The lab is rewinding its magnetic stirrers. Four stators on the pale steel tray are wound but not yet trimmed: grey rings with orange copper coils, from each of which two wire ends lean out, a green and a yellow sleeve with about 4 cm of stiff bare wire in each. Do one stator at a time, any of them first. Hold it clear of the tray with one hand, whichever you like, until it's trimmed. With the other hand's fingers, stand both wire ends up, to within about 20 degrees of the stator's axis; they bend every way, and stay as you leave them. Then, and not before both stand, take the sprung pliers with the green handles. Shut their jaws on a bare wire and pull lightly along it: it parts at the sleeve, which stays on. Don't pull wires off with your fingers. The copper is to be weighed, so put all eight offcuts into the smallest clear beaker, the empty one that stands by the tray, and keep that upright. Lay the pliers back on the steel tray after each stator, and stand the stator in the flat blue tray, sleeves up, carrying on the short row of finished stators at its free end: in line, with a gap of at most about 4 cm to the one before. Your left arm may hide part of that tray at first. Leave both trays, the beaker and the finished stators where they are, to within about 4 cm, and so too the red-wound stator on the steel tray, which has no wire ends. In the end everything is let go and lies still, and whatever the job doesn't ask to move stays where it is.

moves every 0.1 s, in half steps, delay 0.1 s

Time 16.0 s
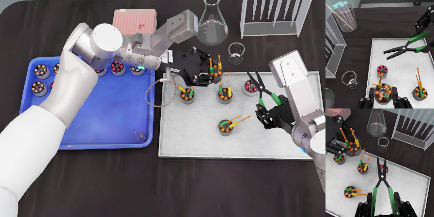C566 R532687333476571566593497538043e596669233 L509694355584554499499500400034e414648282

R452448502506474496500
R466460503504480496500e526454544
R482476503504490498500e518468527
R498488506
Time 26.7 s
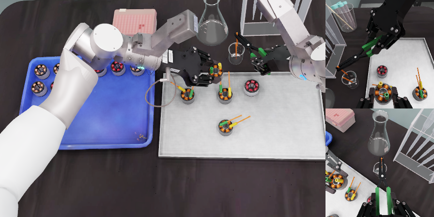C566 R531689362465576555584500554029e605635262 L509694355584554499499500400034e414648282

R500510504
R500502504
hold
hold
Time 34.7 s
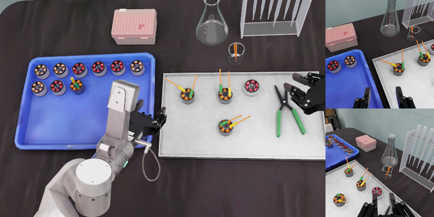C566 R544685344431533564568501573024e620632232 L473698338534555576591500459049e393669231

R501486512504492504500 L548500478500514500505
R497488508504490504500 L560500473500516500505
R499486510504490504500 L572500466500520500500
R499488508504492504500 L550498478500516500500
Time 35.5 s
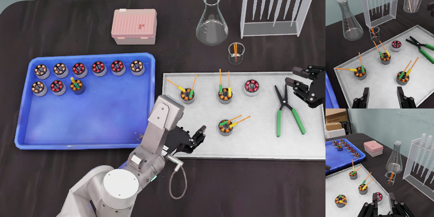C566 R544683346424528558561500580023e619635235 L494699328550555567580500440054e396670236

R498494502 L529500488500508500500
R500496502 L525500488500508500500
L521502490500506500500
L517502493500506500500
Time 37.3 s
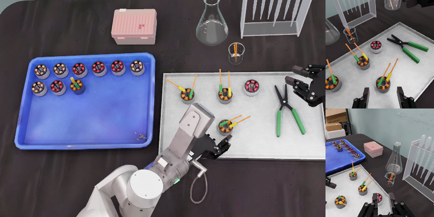C566 R544682346423528558561500580023e619635235 L508708327557554561573500432054e403673241

L522540522500500500495
L524532524500500500495
L515518515500500500460
L506504505500500500460
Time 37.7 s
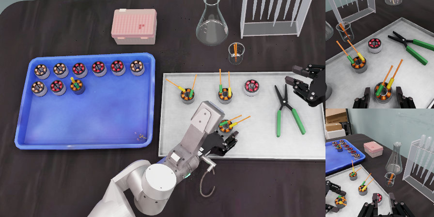C566 R544682346423528558561500580023e619635235 L513715331557554561573500432044e408674244

L500498502500500500462
L500498500500500500467
L500498500500500500467
L500498500500500500467
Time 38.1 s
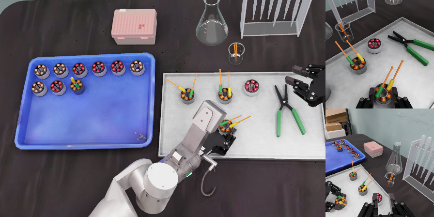C566 R544682346423528558561500580023e619635235 L513716332557555561573500432034e408674245

L500478500
L500456500
L499432510502506498490
L497426516502510498490
L495448516
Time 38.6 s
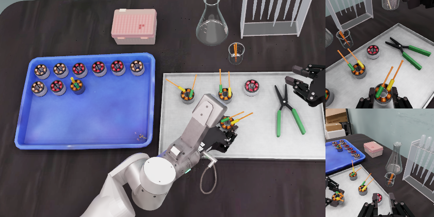C566 R544682346423528558561500580023e619635235 L513707332559555559571499429034e407673246

L496468522502514500490
L494480527500526500490
L486478547502530502490
L486482549502534502490
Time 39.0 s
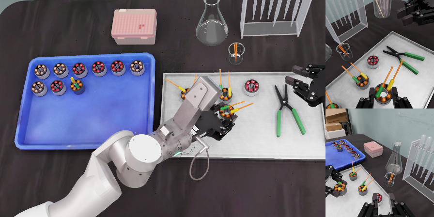C566 R544682346423528558561500580023e619635235 L513701335568554549560499420034e403668254

L484484553502534502490
L482486556502534504490
R478502498502498504491 L484486553502534504490
R455506494504494506491 L484486555502534502490
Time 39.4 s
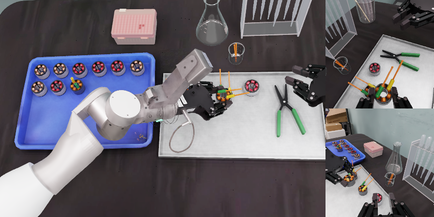C566 R543682346423527558560500580022e618635236 L512698343579554529536499407034e401658266

R441514489505490508487 L488488547502526502490
R443516489503490508492 L491490537502518502490
R453516490503492508500 L496494524500516500490
R461512491502494506500 L496496520500512500490
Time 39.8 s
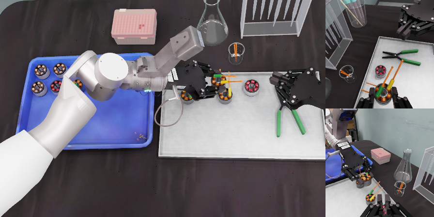C566 R533682345419520555556500583007e616639239 L510695350583554514517500402034e404651275

R471514492 L495496516500508500490
R477510494500498502493 L499498512500506500490
R479508492502496504493 L499498510500506502490
R481510493 L499498508500506502490
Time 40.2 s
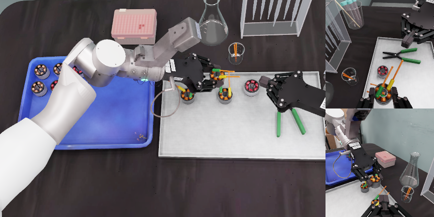C566 R527683345417516553554500584001e614642241 L510695353583555509511499401034e407648279

R486512495 L499496508502504500490
R486508495500498502500 L499498508502504500490
R483508493 L498500506500506500490
R485510493500498502500 L500498506
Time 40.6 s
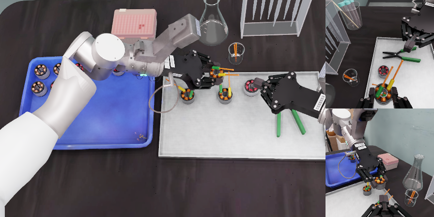C566 R524684344416514552552500585000e613643242 L510694354583555506507500400034e409647281

R492508495 L500500504
R498508496
R500508498
R500506498
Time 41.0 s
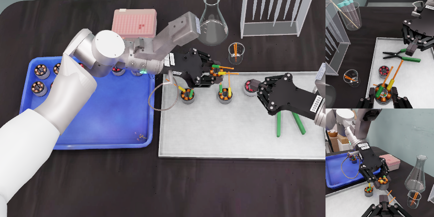C566 R523684344415513551552500585000e613644242 L510694355584555505506500400034e410647281

R500506496
R500506496
R500506496
hold
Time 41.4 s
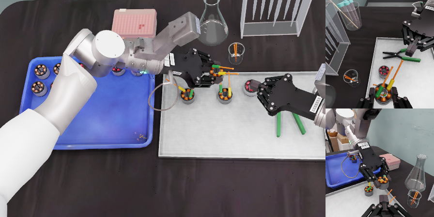C566 R523685344415514551552500586000e612644242 L510694355584555505506500400034e410647281

hold
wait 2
R487504509
R473508518
R460504525
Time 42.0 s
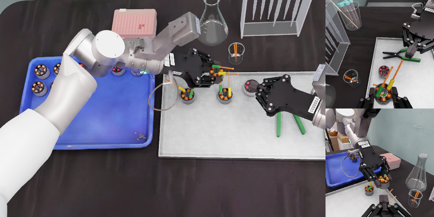C566 R521686344415514551552500586000e612645243 L510694355584555505506500400034e410647281

R456496530
R464480525
R473468518
R475464518
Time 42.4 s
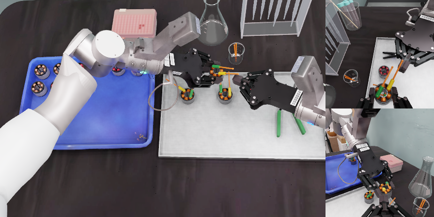C566 R514685348415515551552501586000e608648248 L510694355584555505506500400034e410647281

R472464520
R468472523
R466478523
R492488505500496500500
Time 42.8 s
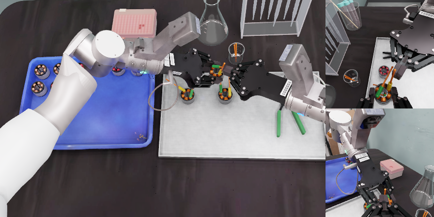C566 R509681352415514551552501586000e606648251 L510694355584555505506500400034e410647281

R519496486500494500500
R531512481500488500500
R524524478500482500500
R528530498500482500500
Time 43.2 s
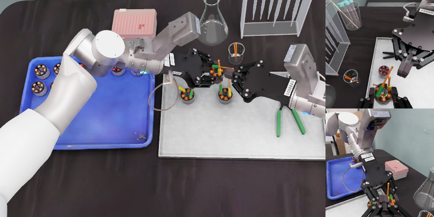C566 R511681348411514544544500590000e606647251 L510694355584555505506500400034e410647281

R531528514500484500500
R528522524500488500500
R520516522500490500500
R492506527
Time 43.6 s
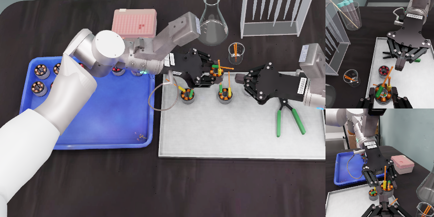C566 R516687349407514533533500594000e603649255 L510694355584555505506500400034e410647281

R470498530
R464478523
R473462518
R475456518
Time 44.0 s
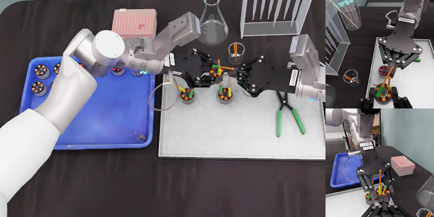C566 R512687353406515531532501595000e598650260 L510694355584555505506500400034e410647281

R474458520
R466468523e481504516
R462474525e475508518
R497484508
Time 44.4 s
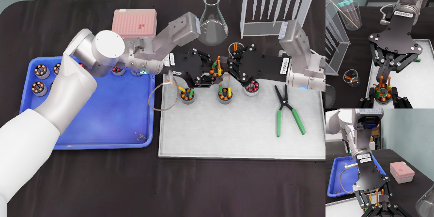C566 R506681357406515531532500595000e597649262 L510694355584555505506500400034e410647281

R533494489
R545502486500512496514
R535512487497520490507
R532520475493526487508
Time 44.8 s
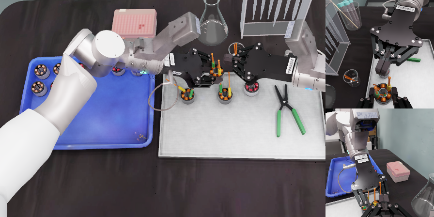C566 R511680356408516536537500593005e601648258 L510694355584555505506500400034e410647281

R538524473491530485500
R539528467491532483510
R540528469489532483508
R539528465487532485512
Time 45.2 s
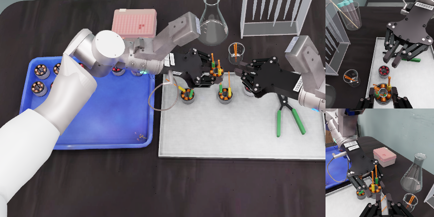C566 R519685352422529555557500582014e610644248 L510694355584555505506500400034e410647281

R540526469487534487509
R538526469487532487512
R538524469485532487508
R538524469485534489512
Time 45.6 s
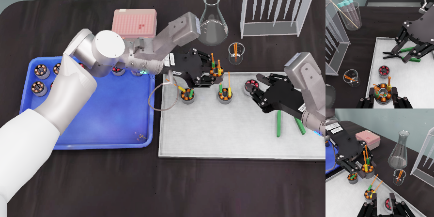C566 R527691347441543569576500565028e615641240 L510694355584555505506500400034e410647281

R536522469485534491509
R536526469483532491512
R536524471483532491508
R536524473481532493512
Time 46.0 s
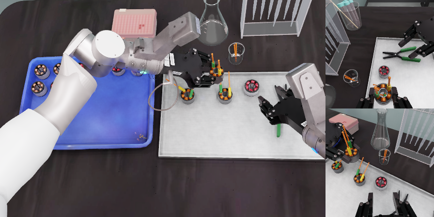C566 R536696341464555575590499543041e616640237 L510694355584555505506500400034e410647281

R530520475484530495508
R517512485490520497505
R509510485492514499508
R515510487492516499508
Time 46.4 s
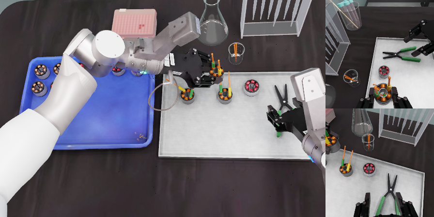C566 R543700337481564575597499526052e615642236 L510694355584555505506500400034e410647281

R513510487492514501505e492518497
R509508489492512501500e494516496
R507508491494510500500
R505506494496508500500
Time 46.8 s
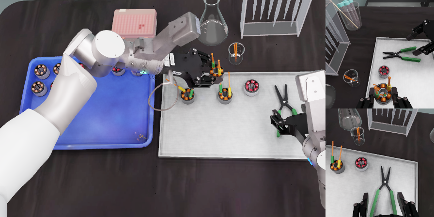C566 R546702334489568573599500516058e614645236 L510694355584555505506500400034e410647281

R507506493494508500500
R507506493494510500500
R508504495496508500500
hold
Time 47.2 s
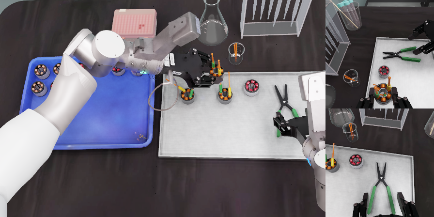C566 R548704333493570571600500509058e614646237 L510694355584555505506500400034e410647281

hold
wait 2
R498512504
R497524510500502500500
R497540512
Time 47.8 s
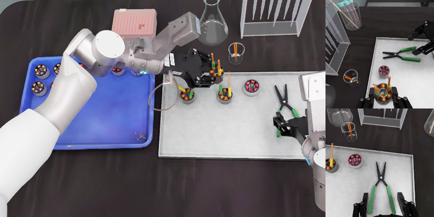C566 R548705334494571571600500508058e613647237 L510694355584555505506500400034e410647281

R497548514500504500500
R499546510
R498542504
R500524502498500498479
